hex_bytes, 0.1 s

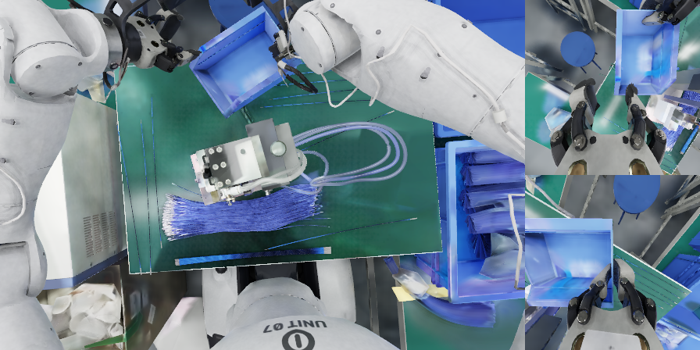R 40 616 263, -23 92 33, 82 0 58, 2. L -139 559 239, 54 77 35, 58 -4 -81, 49. Camera 750, 0 100 0, 100 0 0

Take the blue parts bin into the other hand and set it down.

8147E0800800800800FFA80680D810800800800991
